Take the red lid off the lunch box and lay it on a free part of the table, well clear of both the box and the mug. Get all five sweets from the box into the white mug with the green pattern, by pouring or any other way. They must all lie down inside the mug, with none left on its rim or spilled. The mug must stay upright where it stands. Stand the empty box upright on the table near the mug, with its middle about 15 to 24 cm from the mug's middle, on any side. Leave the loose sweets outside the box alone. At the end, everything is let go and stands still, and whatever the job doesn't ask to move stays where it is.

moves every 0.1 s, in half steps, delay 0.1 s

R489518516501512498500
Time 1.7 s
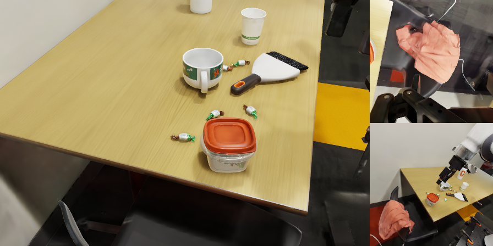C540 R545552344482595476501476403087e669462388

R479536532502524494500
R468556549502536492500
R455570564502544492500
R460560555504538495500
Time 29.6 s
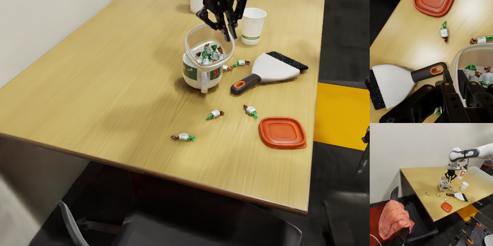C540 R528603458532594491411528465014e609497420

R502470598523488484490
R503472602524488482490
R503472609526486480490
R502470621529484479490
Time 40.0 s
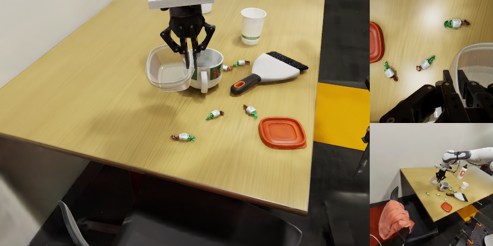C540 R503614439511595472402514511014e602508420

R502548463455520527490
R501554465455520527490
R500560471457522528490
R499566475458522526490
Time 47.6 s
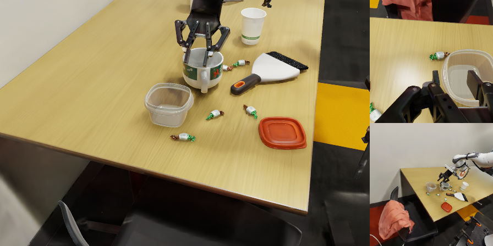C540 R505612440481574436404497526042e613506436

hold
hold
hold
hold
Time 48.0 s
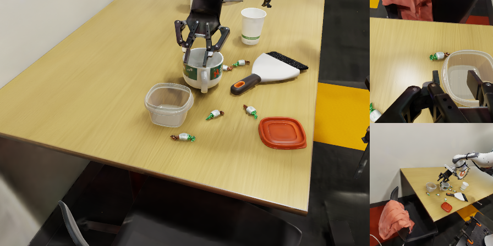C540 R505612440481574436404497526042e612506435

done
